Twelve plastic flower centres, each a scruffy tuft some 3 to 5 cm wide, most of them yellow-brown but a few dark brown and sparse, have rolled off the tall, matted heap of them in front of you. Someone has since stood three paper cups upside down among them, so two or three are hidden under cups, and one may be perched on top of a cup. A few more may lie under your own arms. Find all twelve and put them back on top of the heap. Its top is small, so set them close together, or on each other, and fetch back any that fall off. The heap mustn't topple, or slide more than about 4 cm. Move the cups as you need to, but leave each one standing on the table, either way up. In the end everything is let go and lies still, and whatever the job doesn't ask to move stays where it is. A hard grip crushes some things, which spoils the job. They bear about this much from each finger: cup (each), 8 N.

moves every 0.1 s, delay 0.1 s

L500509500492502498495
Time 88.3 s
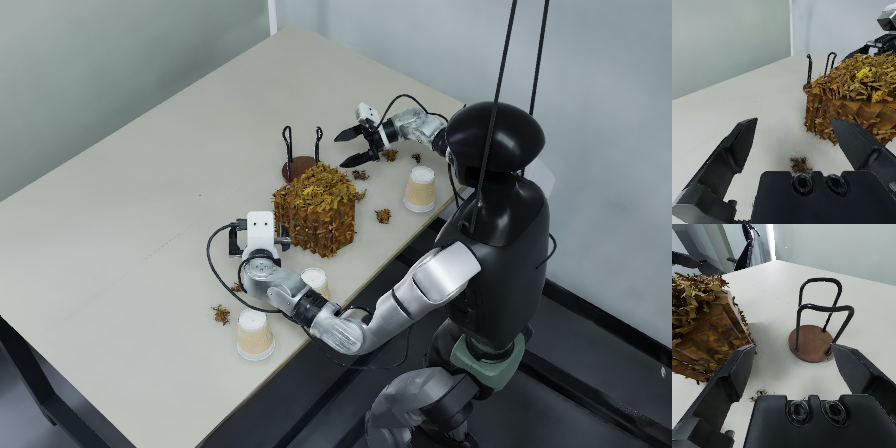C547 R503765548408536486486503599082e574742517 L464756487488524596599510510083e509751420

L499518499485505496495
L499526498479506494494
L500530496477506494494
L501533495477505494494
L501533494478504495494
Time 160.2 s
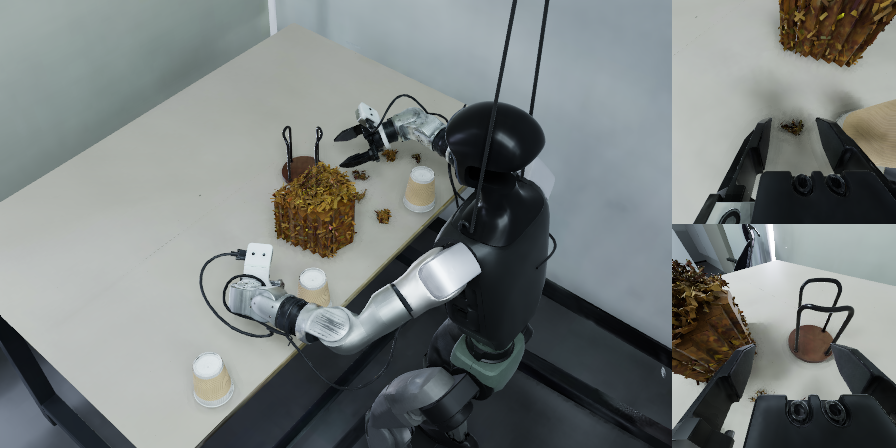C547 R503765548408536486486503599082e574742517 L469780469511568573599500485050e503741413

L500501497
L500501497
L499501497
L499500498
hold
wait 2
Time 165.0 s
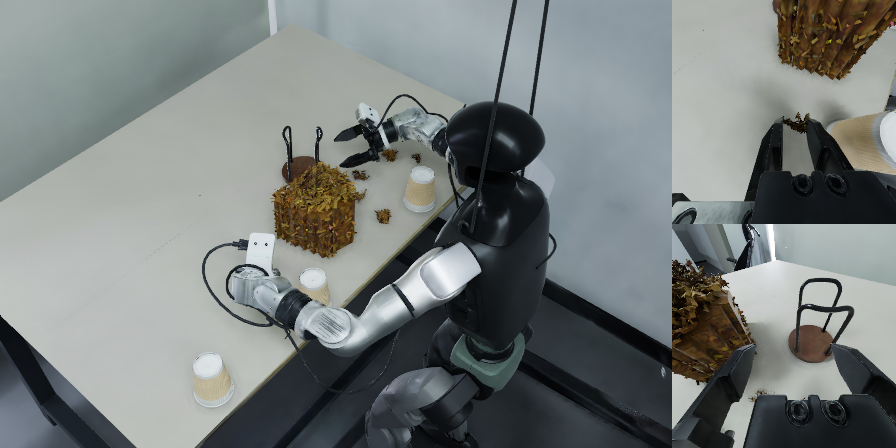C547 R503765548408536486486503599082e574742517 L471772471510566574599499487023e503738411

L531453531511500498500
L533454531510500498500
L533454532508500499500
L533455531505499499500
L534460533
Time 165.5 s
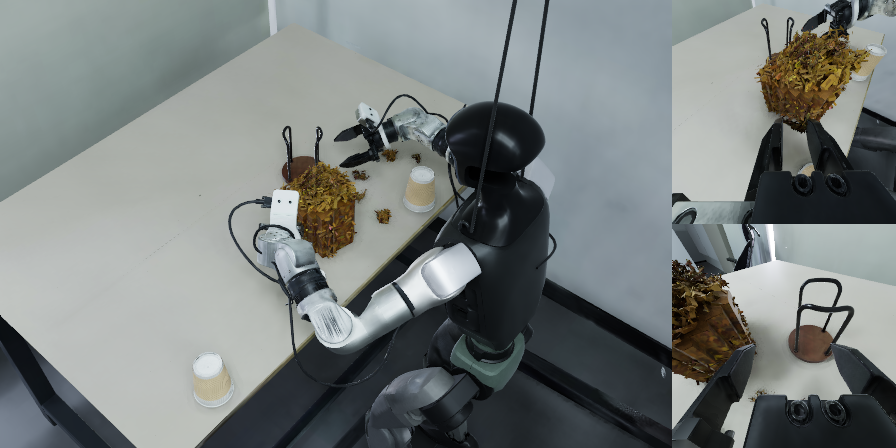C547 R503765548408536486486503599082e574742517 L483751485510554583599500487023e502735411

L536466534498499498500
L533484532496499498500
L528501527495498498500
L521509522495498499500
L512505514497499500500
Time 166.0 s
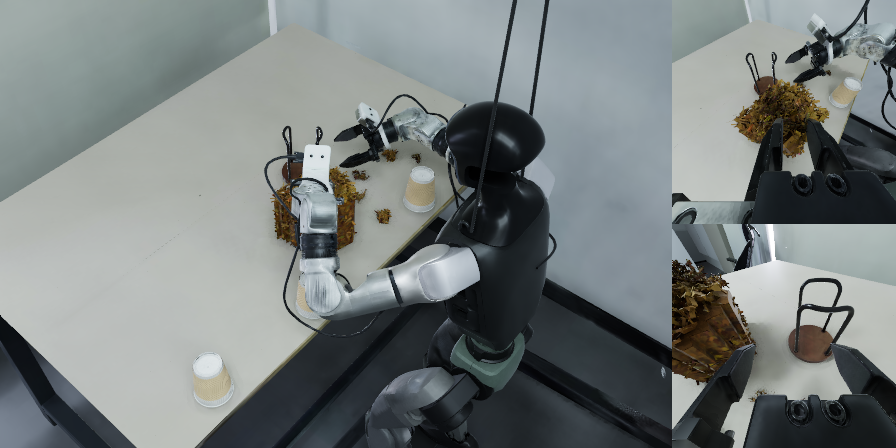C547 R503765548408536486486503599082e574742517 L497741500511555583599499488023e499734426

L507509510
L505514508
L507516509
L506514508e501504499
L504511507e500501498
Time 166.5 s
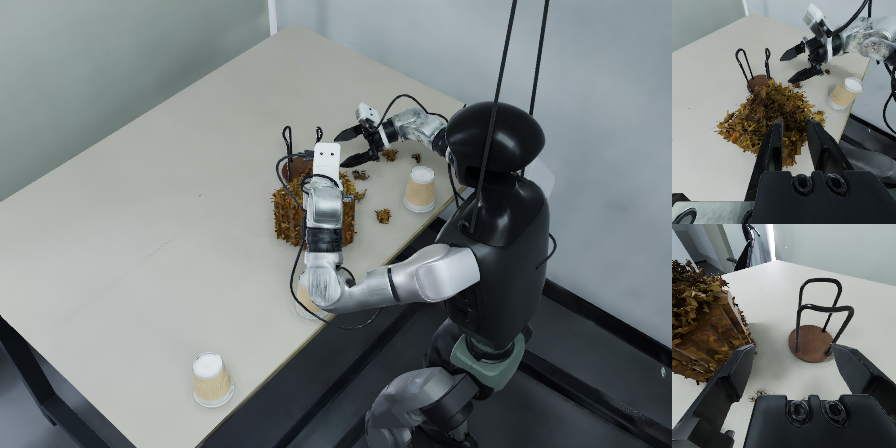C547 R503765548408536486486503599082e574742517 L501744504510556582599498489023e500736431

L506511506
L505510505
L504511504
L503510505
L503507504
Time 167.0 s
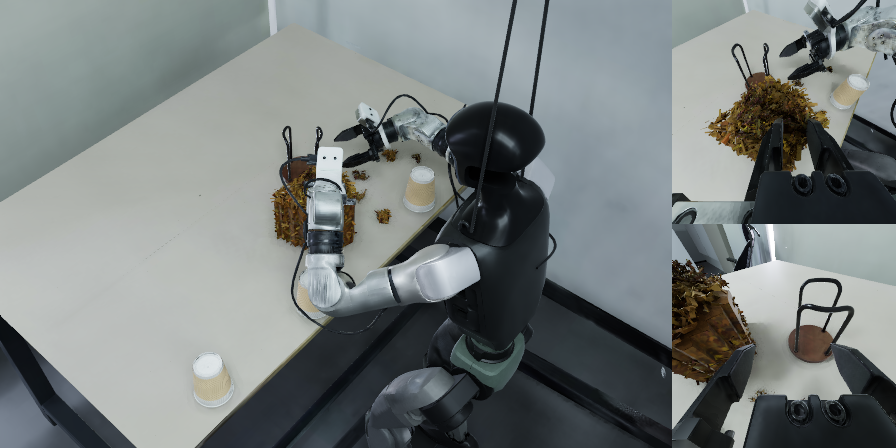C547 R503765548408536486486503599082e574742517 L502748505510557582599498489023e500737430

L501504503500499501514
L501504502500499501511
L502503502500500501506
L501502501
L501501502
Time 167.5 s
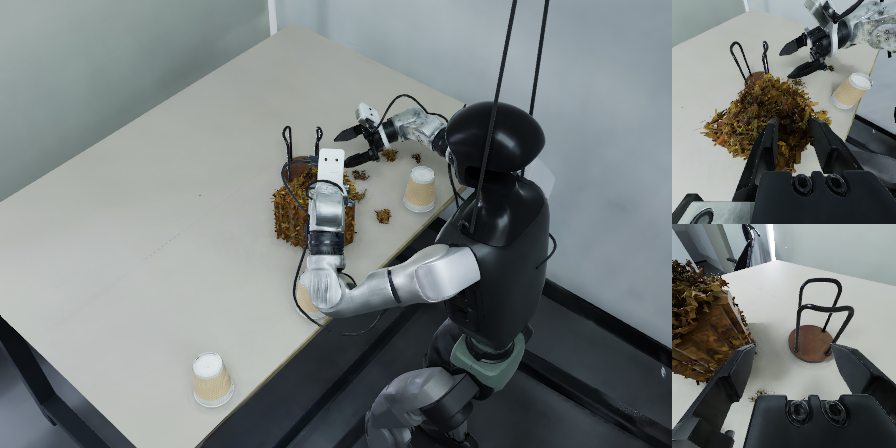C547 R503765548408536486486503599082e574742517 L502749505509557582599499490033e500738430

L501501501
L500501501
hold
hold
hold
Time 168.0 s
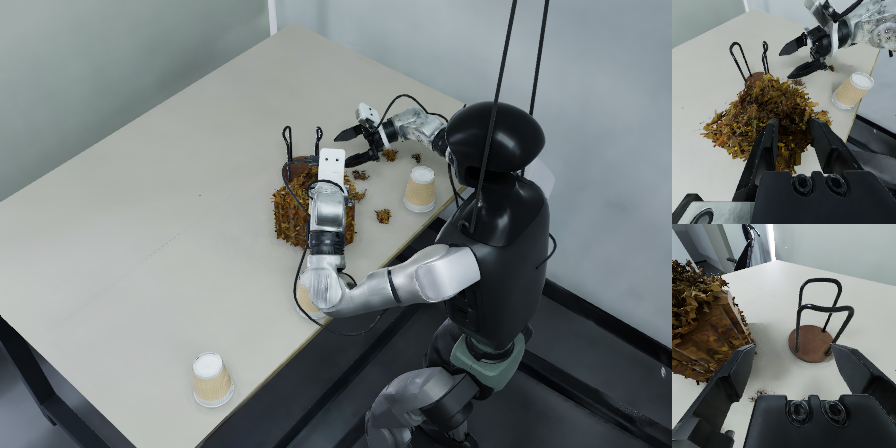C547 R503765548408536486486503599082e574742517 L502750506509557582599500490033e500738430

hold
L500492500
L500483500
L497478487501501499500
L494478473502502498500
L495484475502502499500
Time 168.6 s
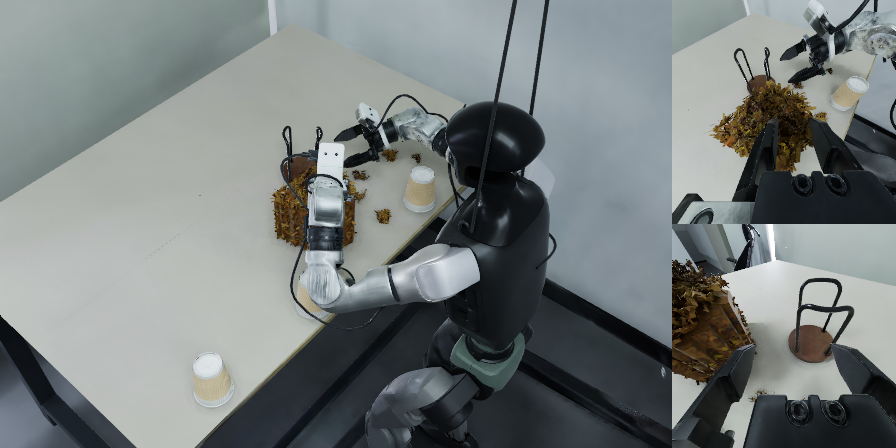C547 R503765548408536486486503599082e574742517 L501745504509556582599500490033e500736429

L497492473503503499516
L496499468503503499516e505497459
L491501461504502500510
L498495477505503500500
L498497479505504500517
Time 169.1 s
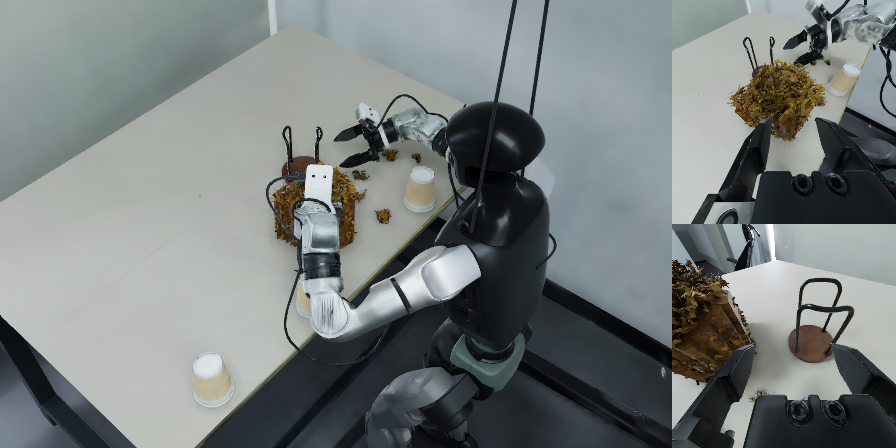C547 R503765548408536486486503599082e574742517 L497745489511555583599498488049e501734413

L494501473503504501517
L488508463501502502510
L492499478502502503500
L492501480501503504517
L490508476499504503517
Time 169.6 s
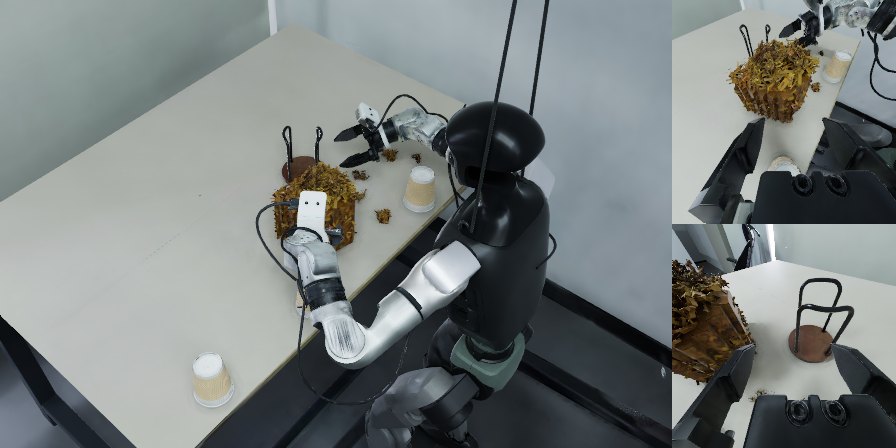C547 R503765548408536486486503599082e574742517 L496749477516554583599497483068e507733401

L487515469497503503510
L489507479499502503500
L492507487500501503500
L493511490500501502500
L494514490
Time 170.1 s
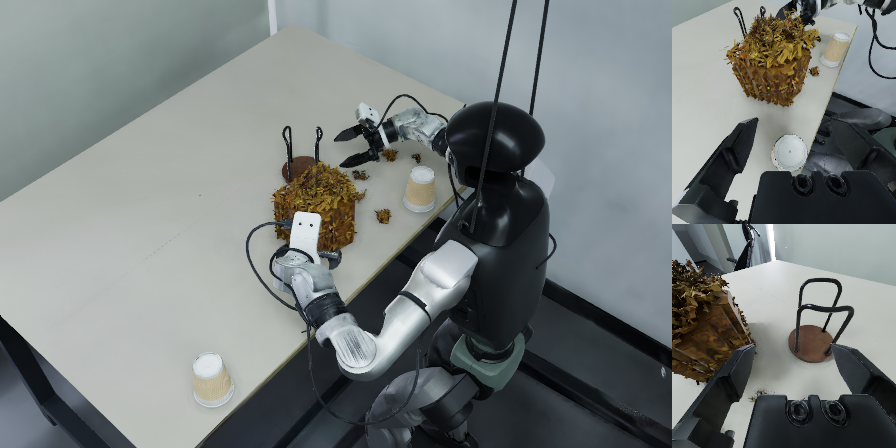C547 R503765548408536486486503599082e574742517 L493755468519557580598497479081e511732395

L494512492499500502500
L496510494
L496508495
L498509494499501500500
L498508494
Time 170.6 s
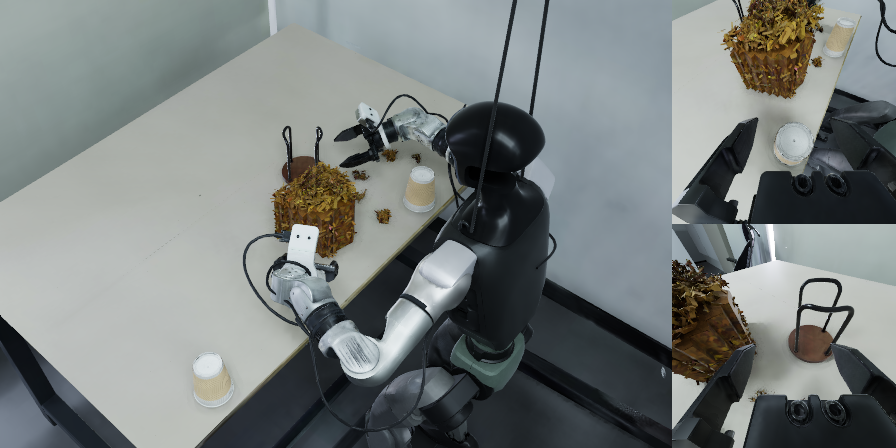C547 R503765548408536486486503599082e574742517 L492760465518558580598499478081e512734394

L498509494
L498508495
L498505496
L499502497
L499501498
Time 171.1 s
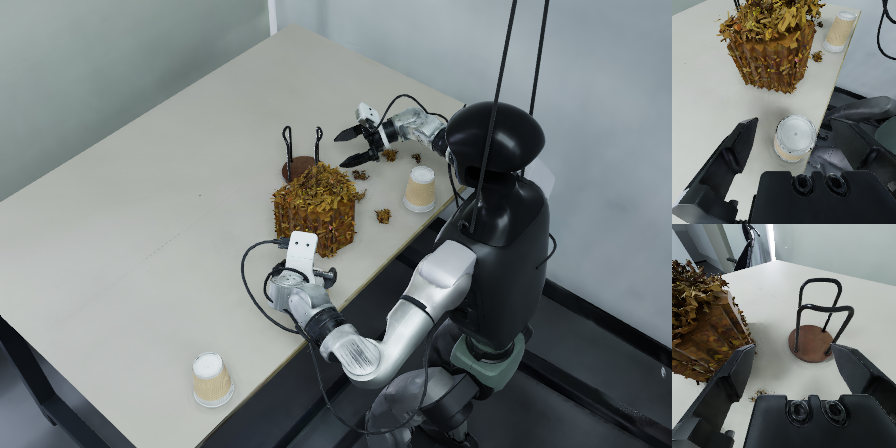C547 R503765548408536486486503599082e574742517 L491762464519558579597499477081e513735394

hold
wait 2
L501509500
L503519501
L503527502499500500495
L502530501499500500495
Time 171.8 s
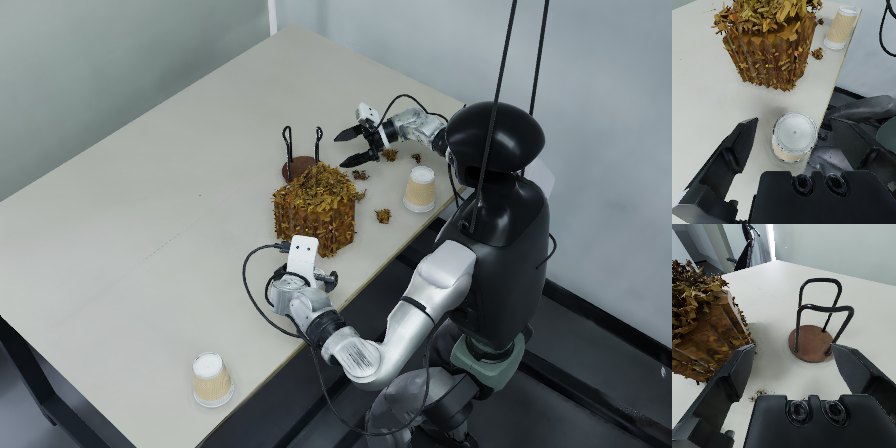C547 R503765548408536486486503599082e574742517 L492766464519558579597499477081e514737394

L501525500499500500495
L500519500499500501495
L500510499499500501495
L500505500500500500495
L501501501500501500495
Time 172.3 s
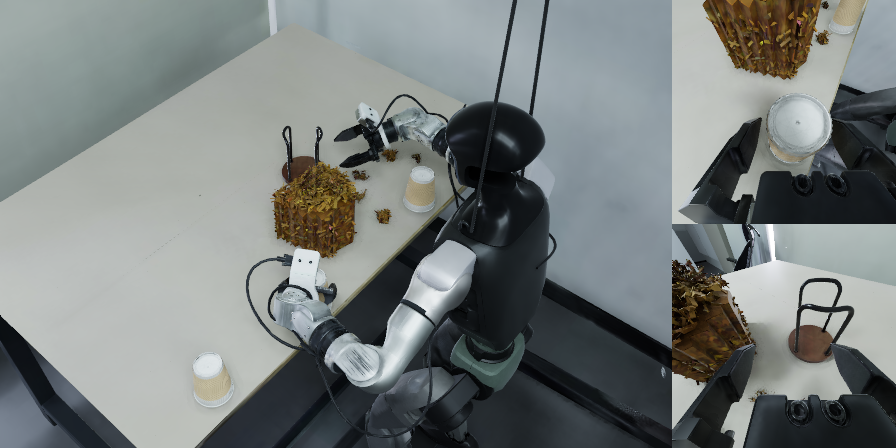C547 R503765548408536486486503599082e574742517 L492775464519559579597499478072e515741395

L501501500500500500495
L501500501500500500495
L501499501500500500495
L501499501500501500495
L500500500500501500495
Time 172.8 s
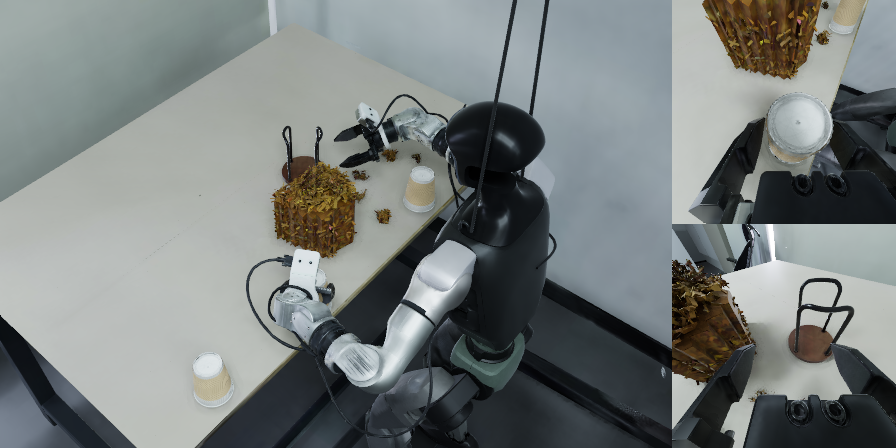C547 R503765548408536486486503599082e574742517 L492775464519559579597499478064e515741395

L500500500500500500495
L500500500500500500495
hold
hold
hold
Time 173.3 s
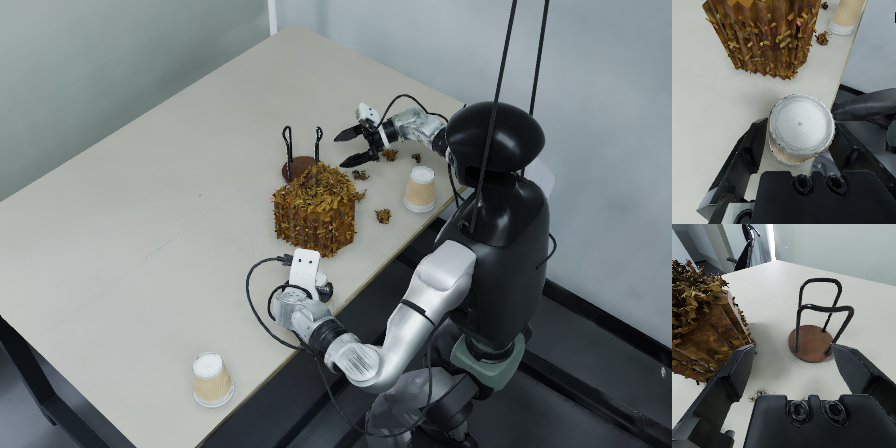C547 R503765548408536486486503599082e574742517 L492775464519559579597499477058e515741395

hold
L500492500
L500484499
L500472500
L500464501
L500474501
L500486501
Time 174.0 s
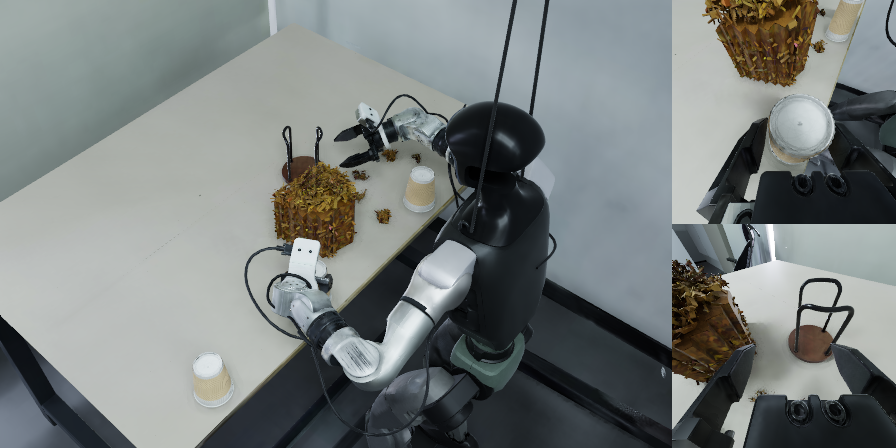C547 R503765548408536486486503599082e574742517 L492767464519560578597499477058e514737394

L500495501
L499496501
L499497501
hold
hold
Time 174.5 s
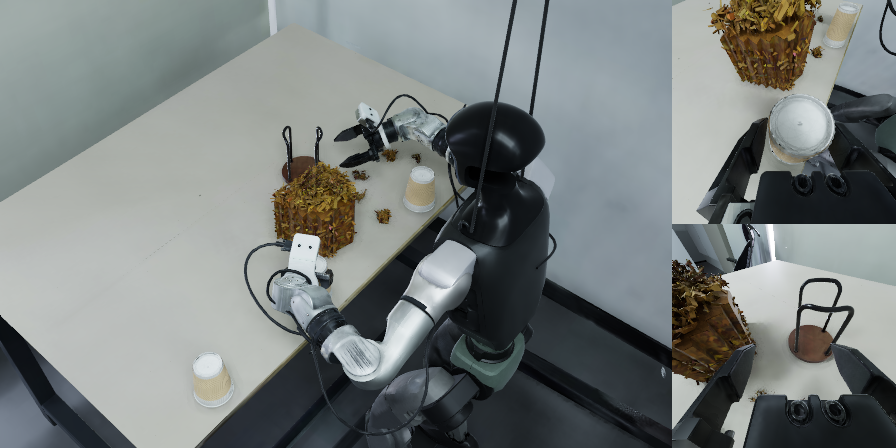C547 R503765548408536486486503599082e574742517 L492765464519559578597499477058e513736394

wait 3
L487502508
L475505516
L469514520
L471524519496499498500
L477523515496499498500
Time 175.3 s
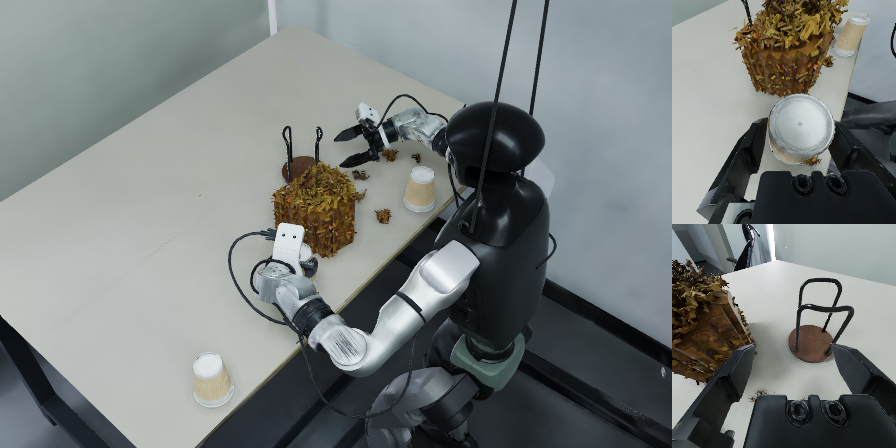C547 R503765548408536486486503599082e574742517 L484763471519556581597500477058e508738402

L481526514496499499500
L483527513496500500500
L489525510497501501500
L494523503497501501500
L499515500
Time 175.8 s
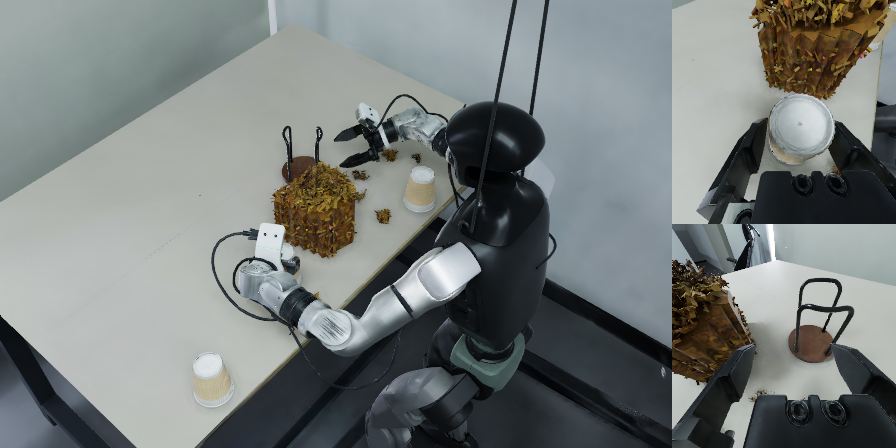C547 R503765548408536486486503599082e574742517 L476772478518558580598498479058e504742413

L501508501
L502503501499501501522
L502502502499501501522
L503502502499502501514
L503502501
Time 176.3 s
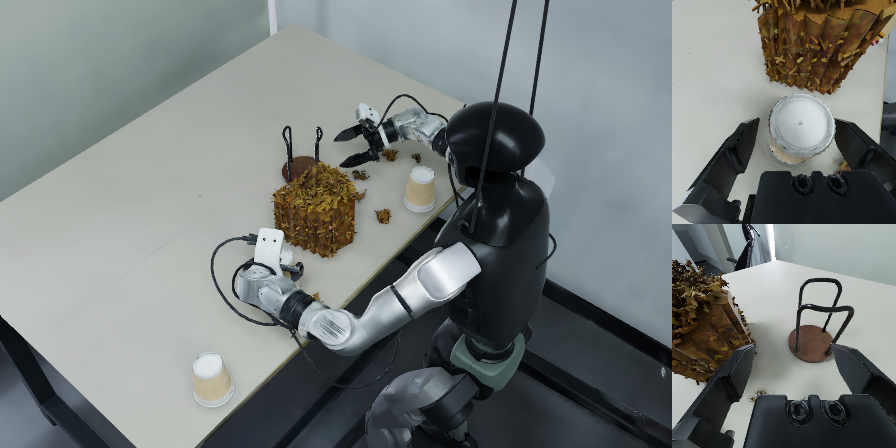C547 R503765548408536486486503599082e574742517 L475775477518558579598498479079e504743414

L502501501
L501500502
hold
L501490501
L500481500
